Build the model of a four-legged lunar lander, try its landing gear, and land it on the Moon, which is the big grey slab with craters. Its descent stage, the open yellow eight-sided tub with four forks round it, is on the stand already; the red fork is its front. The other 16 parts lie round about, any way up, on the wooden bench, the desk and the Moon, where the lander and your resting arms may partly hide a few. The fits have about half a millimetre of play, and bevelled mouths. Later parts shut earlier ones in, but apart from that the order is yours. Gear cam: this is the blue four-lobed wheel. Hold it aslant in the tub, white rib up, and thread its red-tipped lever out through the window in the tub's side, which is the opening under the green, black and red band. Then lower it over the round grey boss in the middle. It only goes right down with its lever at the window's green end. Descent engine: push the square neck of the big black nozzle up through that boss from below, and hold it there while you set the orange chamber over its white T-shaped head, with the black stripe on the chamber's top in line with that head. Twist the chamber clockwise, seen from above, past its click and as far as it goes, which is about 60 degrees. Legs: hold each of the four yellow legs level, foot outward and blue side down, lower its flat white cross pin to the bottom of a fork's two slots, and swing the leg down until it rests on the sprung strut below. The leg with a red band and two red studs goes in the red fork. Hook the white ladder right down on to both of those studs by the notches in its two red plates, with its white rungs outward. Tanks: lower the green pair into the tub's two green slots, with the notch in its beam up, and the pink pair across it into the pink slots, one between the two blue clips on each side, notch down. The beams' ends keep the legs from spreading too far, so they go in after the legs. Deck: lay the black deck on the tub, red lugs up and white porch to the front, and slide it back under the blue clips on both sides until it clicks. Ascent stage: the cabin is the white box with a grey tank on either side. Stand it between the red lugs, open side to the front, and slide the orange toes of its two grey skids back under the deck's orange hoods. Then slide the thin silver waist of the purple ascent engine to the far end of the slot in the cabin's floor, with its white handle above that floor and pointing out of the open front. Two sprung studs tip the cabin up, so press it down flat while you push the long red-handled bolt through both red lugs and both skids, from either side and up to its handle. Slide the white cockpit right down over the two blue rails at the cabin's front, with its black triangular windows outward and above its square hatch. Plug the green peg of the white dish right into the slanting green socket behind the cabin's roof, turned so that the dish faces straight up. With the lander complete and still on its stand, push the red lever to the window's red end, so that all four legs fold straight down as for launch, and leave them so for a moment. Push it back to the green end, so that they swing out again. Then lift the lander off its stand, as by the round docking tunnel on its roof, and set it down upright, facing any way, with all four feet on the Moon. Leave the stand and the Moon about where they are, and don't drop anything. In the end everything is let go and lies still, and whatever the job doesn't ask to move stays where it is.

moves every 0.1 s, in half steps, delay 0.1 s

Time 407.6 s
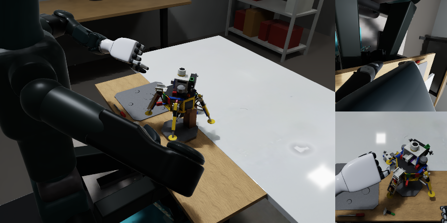C536 R474664425456571555453430553029e506599340 L481619482576560477536431437027e388594545

L466536532474478522500e444544492
L464546529474478524500
L464548527476478526500
L464550527476478526500
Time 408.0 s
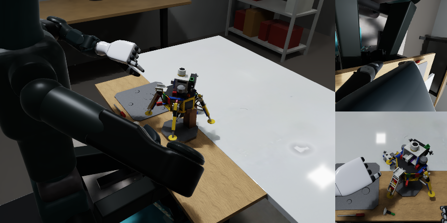C536 R474664425456571555453430553029e506599340 L475625488570567476555428457027e379600544

L466548528476480522500e449538486
Re494506494 L466554528474480524500e447546482
Re494508494 L464560525472478526500
R498504496 L464564523474478526500
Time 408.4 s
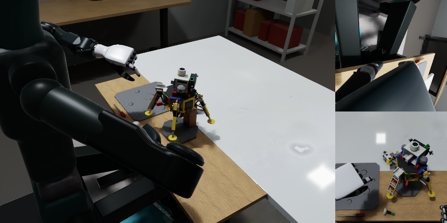C536 R474663425456571555453430553029e506600339 L468635493561574471572434481027e370605542

R498504496 L466560524474480524500
L466562526474480522500e454538477
L466562528476478522500e452544470
L462568521472478524500
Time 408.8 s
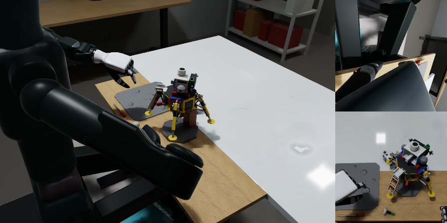C536 R474664424456571555453430553029e506600339 L464644497555577467582442500027e364609540

L463570515470480522500
L465568515472478520500
L463568515472478520500e460538467
L463568513472478520500e459542463
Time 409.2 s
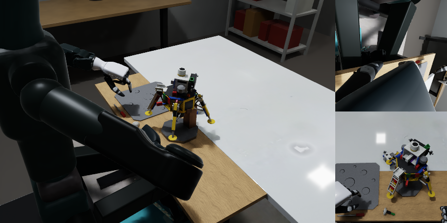C536 R474664424456571555453430553029e506600339 L457657501549577459587457523027e358614536

L461568511473478518500
L472548504481486513500
L476538504485488509500
L482534503485488507500
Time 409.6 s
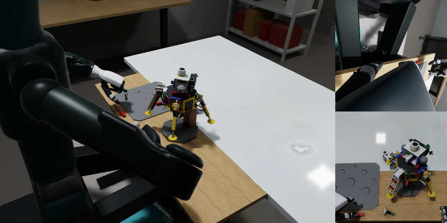C536 R474664424456571555453430553029e506600339 L452668503546575453587471539027e352620530

L480536503485490509500e480524474
L482530501487492507500e482524475
L486522501492492505500
L490520497494496506500
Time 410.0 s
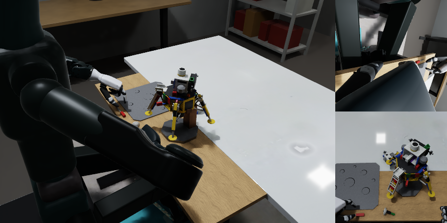C536 R474664424456571555453430553029e506600339 L449673504547573449585478547027e350623527

L494518496496496504500
L496518496496496504500
L496518494
L496518496496498502500e493522479
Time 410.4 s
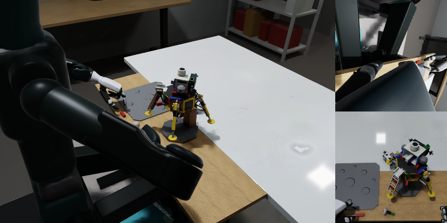C536 R474664424456571555453430553029e506600339 L449675503546572448585481550027e349625525

L494518494496498504500e494524477
L496512496
L496506498
L498504502
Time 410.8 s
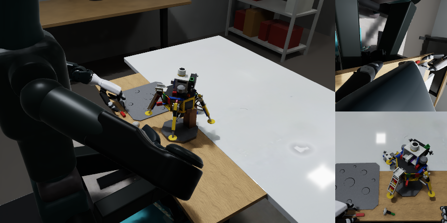C536 R474664424456571555453430553029e506600339 L448678502546571447584484551027e349628523

L496504502
L496504502
L498502502
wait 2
L502506498
L504510494
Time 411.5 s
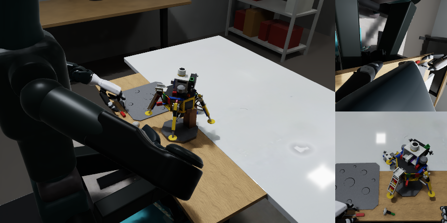C536 R474664424456571555453430553029e506600339 L448678502546572447584484551027e349628523

L507510490
L507510488
L509512489e503522480
L507508490e501522480
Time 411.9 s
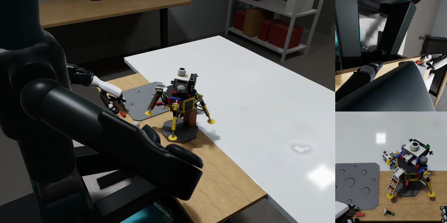C536 R474664424456571555453430553029e506600339 L449680501545572447585484551027e349630521

L509506491
L507510490
L507510490
L507508492
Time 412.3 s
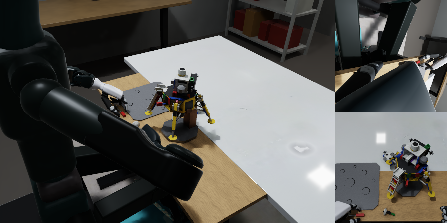C536 R474664424456571555453430553029e506600339 L450682500546572447584484551027e350633519

L504504494
L502500498e499508490
Le499508492
hold
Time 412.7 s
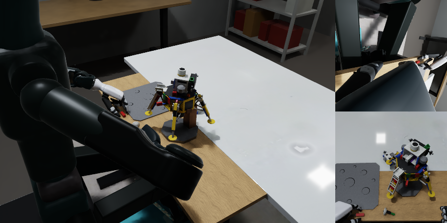C536 R474664424456571555453430553029e506600339 L451683499546572447584484551027e351635518

hold
hold
L500500498500498498469
L502500498500498498469
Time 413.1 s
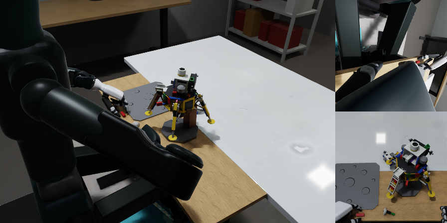C536 R474664424456571555453430553029e506600339 L451683499546572447584484551019e351635517

L500500498500500500495
L500500500500500500495
L502498500500500498495
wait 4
R483490513501504516510 L500474500
R466482528504510530510 L500448500
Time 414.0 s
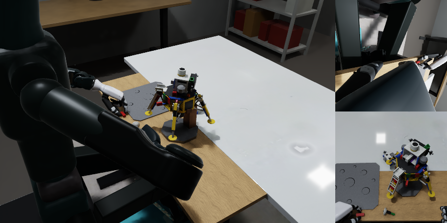C536 R474663425456570555454429554030e505601339 L451682499546571447584484552012e350635517

R455478533505512538506 L498432504505500486495
R449478534505510540500 L495430512512498475495
R457478535503512538500 L483438509516496469495e444496468
R461476535503512538500 L474442504516498467495e439498457
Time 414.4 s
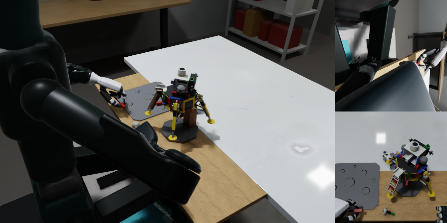C536 R468660430445558561478420556034e505606340 L451670500555568452581470551012e346633517

R465476536503512538500 L466444501514498469495
R467478536501512540500 L460444501516498469495
R471478536501512538500 L454444497520498471495
R475480534501510536500 L450448494520500475495
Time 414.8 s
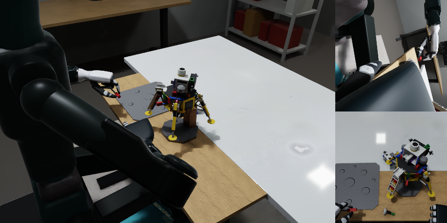C536 R463655437438542567505418557034e503612343 L446657501572558461569445546012e334631510

R482488525502506524500e488534505 L462466493511502485495
R482488523500506522500e486532505 L461468491513502489495
R484492523496510530500 L455454487521502484495
R483494519498508526500 L457458485517504485495
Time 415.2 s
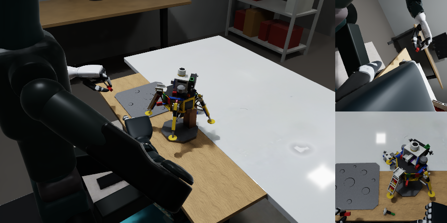C536 R461652442436530571524420555034e501618344 L439648499580551468560430538011e326626506

R484492525498508528500 L473484490506502496495
R488488533495510536500 L488498497e489496489
R487488537495510538500 Le497504492
R485490537495510538500
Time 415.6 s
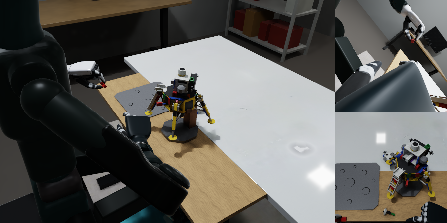C536 R460650447436518575545430555034e500623346 L435643498581549469558425533011e320622503

R485492535493510538500
R485494535493510540500
R485496535493508540500
R485498537493508538500
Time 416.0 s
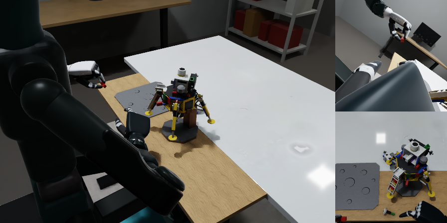C536 R459649453439505579566447554034e497629350 L434644498581549469558425533011e320622502

R483498537493508538500e472542520
R483498537491506539500e470542520
R479500535491504541500
R479502535491504539500
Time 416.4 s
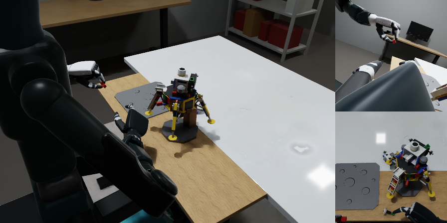C536 R458648460445494583580471552034e493635353 L434644498581549469558425533011e320622502

R479500535491504537500
R479500537491504537500
R475498536491502539500
R473498536489500539500
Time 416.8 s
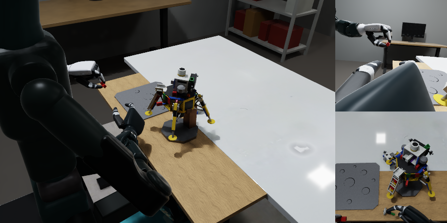C536 R457649466451486586587497549034e489641358 L434644498581549469558426533011e320622502

R471498536489500539500
R471496536491500537500
R467496536491498539500
R467494536491498539500
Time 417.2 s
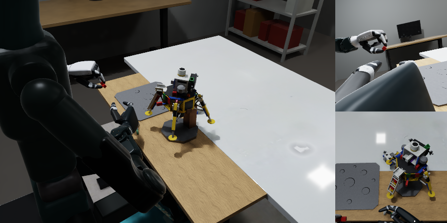C536 R454649473457481588585525547034e486645364 L434644498581549469558425533011e320622502

R465492536491496537500
R463492535491496539500e494508548
R461490535491496539500e500502552
R465482538493496536500
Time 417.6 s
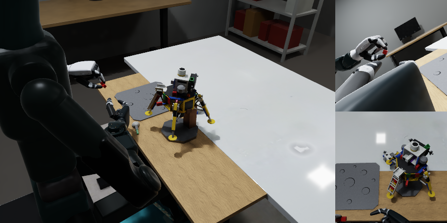C536 R448650479462476590573552544034e483648370 L434644498581549469558425533011e320622502

R469478536496494532500
R472484530496494528500e505496544
R474490524494496522500e513488541 Le501508492
R487488517497498510500 Le501508492
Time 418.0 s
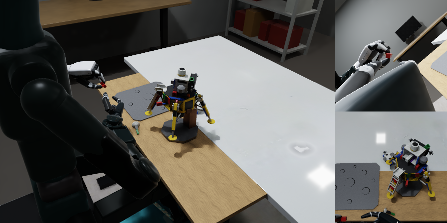C536 R443648484466473590558569543034e482649377 L434644498581550469558426533011e320622502

R491486515500498504500
R489490515500498506500
R487492517500498506500e514486531
R489494517500498506500e518482531
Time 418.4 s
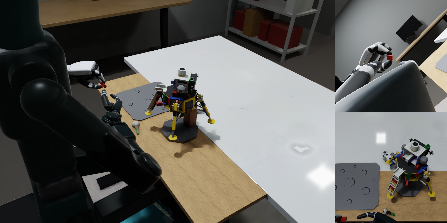C536 R441646486467472590554573543034e483648382 L435643498581549469558425533011e320623501

R491490517500498502500
R495490514
R493496508
R496498504
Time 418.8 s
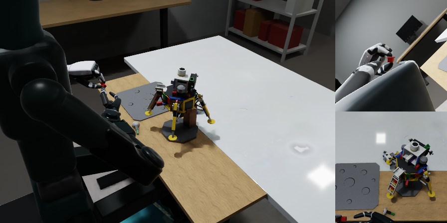C536 R440645488467471590552574543034e485646385 L434643498581549469558425533011e320623501

R496500504
R498502504
R498500502
R498500502
hold
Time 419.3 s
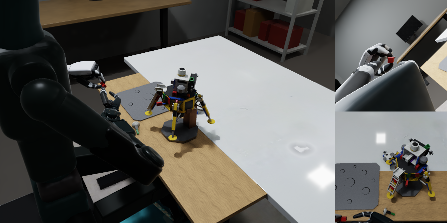C536 R440645489467471590552574543034e485646386 L434643498581549469558425533011e320623501

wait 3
R498500504
R493498510
R493496514
R491494515
R493494514e504492522
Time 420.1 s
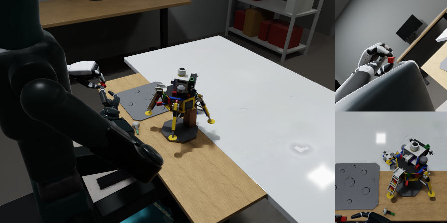C536 R438644491467472590552574543034e485646388 L434643498581549469558425533011e320623501

R493494514502502500500e506490525
R495492516
R495490516
R495492516
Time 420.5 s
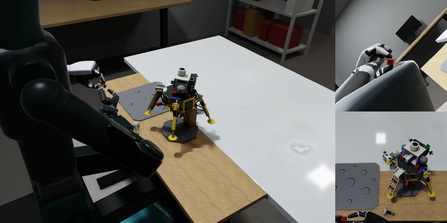C536 R437644493467472590553574542034e485645392 L434643498581549469558425533011e320623501

R495492516
R497494514
R497494508
R500498504
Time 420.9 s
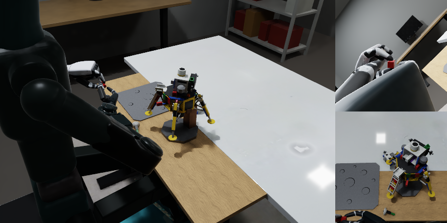C536 R436643495467471590552574543034e484644395 L434643498581549469558425533011e320623501

Re506494504
hold
hold
hold
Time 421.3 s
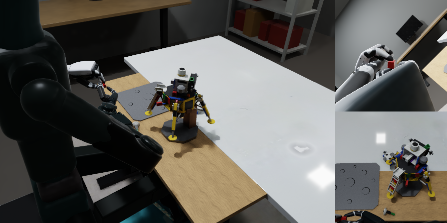C536 R436643496467471590552574543034e485644395 L434643498581549469558425533011e320623501

hold
R502498500500500500462
R502500500500500500462
R500500498500500500492
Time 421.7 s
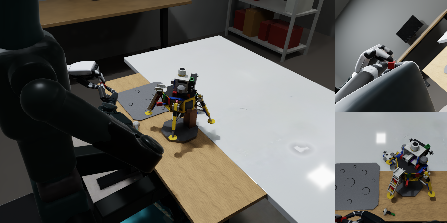C536 R436643496467471590552574543012e485644395 L434643498581549469558425533011e320623501

hold
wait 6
R517486481510508501496 L500500500500500500529
R533472460518516503496 L500500500500500500529
R539472455518518505496 L500502502500500500514
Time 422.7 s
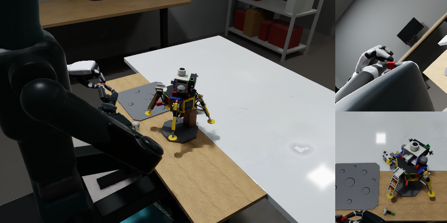C536 R437641494469467589554572544011e484644393 L435642497581549469557425532020e320623501

R546476451518518503496 L498506502
R554470448520522499496 L498506502
R558470448518524499496 L498510504
R570472449516526497496 L488500503
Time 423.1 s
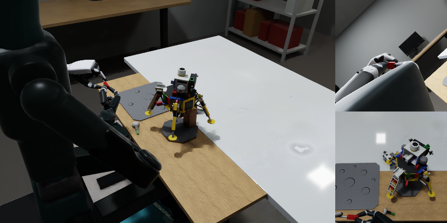C536 R443637484480457588559566546011e483648381 L435641497582547468556424532028e320622501

R576474447514528495495 L478490502
R574478445513528493495e482512424 L472480498
R568486443511526489495e476512422 L499490488
R559500440505524488495 L528504478500500500500
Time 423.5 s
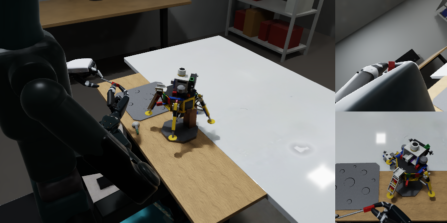C536 R456630475491448585570558543011e482649371 L432641498581550470558426533028e318621501

R549506439501522490495 L546502475
R550500442501522488495 L560496470499500492500
R546500443499520484495e481496432 L572496469501500492500e566582481
R546500445497520484495e477496432 L579494466499502492500
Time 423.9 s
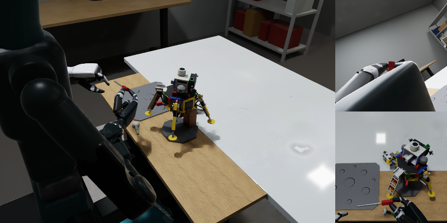C536 R466628465499445584581549533011e479649360 L439646494580553471561428533028e324629499

R525510464497510492495 L556484476499502490500
R523512466495510490495 L554480474499502490500
R533502458495514484495 L562484469500502494500
R542504451493516481495 L573480459499504492500
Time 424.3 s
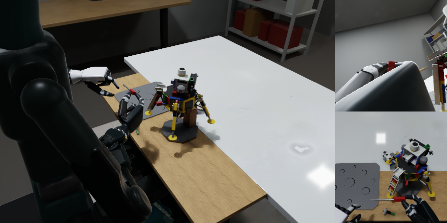C536 R472628457502445584587542525011e477648351 L450647489580552471560427533028e335640497

R527506466495510488495e483492457 L552476474499504490500
R531506460491512485495e482490451 L525478488499502492500
R536508449490516479495 L508486497
R533510454489514481495 L504488498
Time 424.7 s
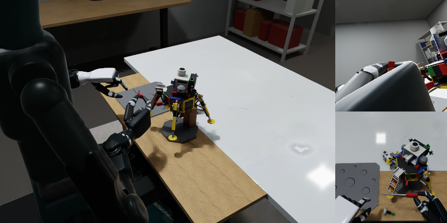C536 R479627449504447585594532515011e476645343 L457646485581550469559426533028e344646495

R540510453485514481495 L502488498
R546506447484516477496 L502488498
R537506457487514481496e489474453 L502490498
R539508457485512481496e487474453 L502492498
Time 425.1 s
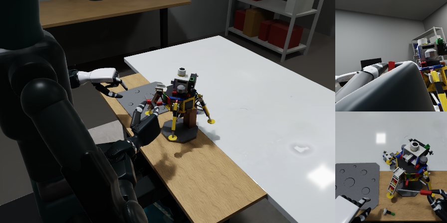C536 R487627441507452588598519503011e476639334 L458646485581550469559426533028e344646495

R537512455481512481496 L502496500
R535512458483512483496
R529508464485510485496
R526506470487508487496
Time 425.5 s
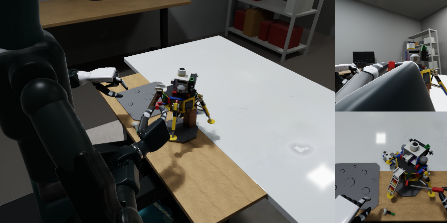C536 R493628433508458591600507494011e475634327 L458645485581550469558426533028e344646495

R524506474489506489496 Le501504490
R522504480491506489496e490486479 Le501504488
R519504483491506491496e487492483
R509510487492502495496
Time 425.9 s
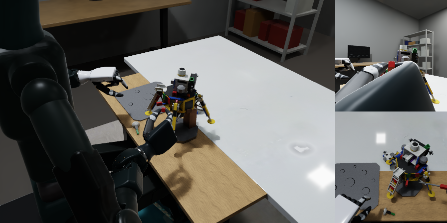C536 R498627429510462592599499489011e475631323 L458644485582549469557425533028e344647495

R504514494494500498496
R508512501494502496496
R508512507496502496496
R508512507
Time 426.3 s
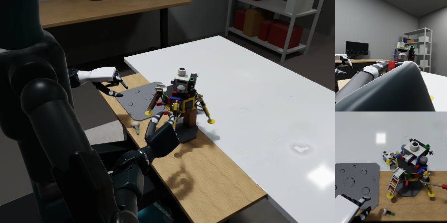C536 R500629428511465593599497487011e475630322 L458644485582549469558425533028e344647494

R506508506
R502502504
hold
hold
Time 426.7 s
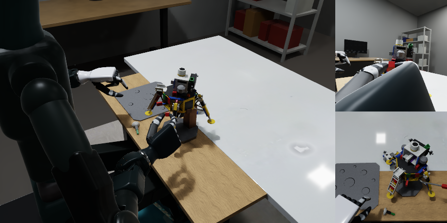C536 R501630428512466593599496486011e475631323 L458645485582549469558425533028e344647494

hold
hold
hold
hold
hold
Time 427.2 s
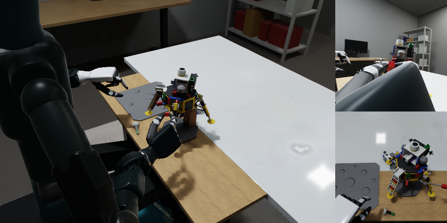C536 R501630428511466593599496487011e474631323 L458645485581549469558425533028e343646494

R481496507500498502496 L479488518494496496511
R463494513502494504496 L459476537487490491511
R461494513504494506496 L457480539488490493507
R452498525505492510496 L453480537490490493500
R441502534507490515496 L449472538489490489500
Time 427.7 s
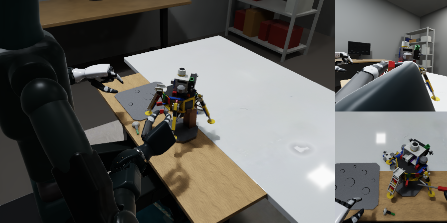C536 R495629431508465593600498490011e474633324 L452641491586542470552425542034e337643493

R445500534509490517496 L453476535491492491500
R451502542509488519496e473546534 L453476535494492494500
R450508552509486521496e475550544 L449468536495490492500
R458508547509490521496 L456470531495492492500e457470481
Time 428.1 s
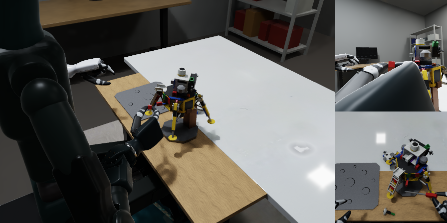C536 R485630438504461592600508499011e470640330 L443634498590534474543425550034e328637492

R460510551507488521496 L475484518496494496500e479488482
R460512559506484523496 L491488513496494496500
R464510557507484521496 L499488508496496496500
R465508562507484519496 L500490504
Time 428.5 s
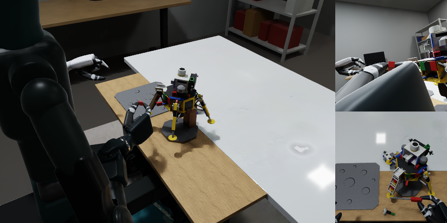C536 R478632448502458591597522509011e468647338 L439631501592531476539425552034e323633490

R465508566507482519496 L500494502
R465504564507484519496 L500496502
R465502564507484519496 L500496502
R461502569507480519496 L500496502
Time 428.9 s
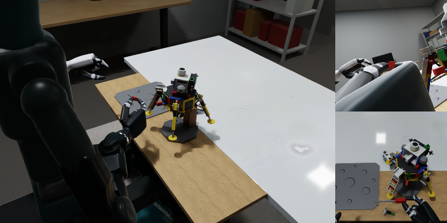C536 R471635459497455589592534520011e468652349 L439631501592531476539424553034e323633490

R463502567507482517496
R465496568505482516496
R461494569505480516496
R461492569505480514496
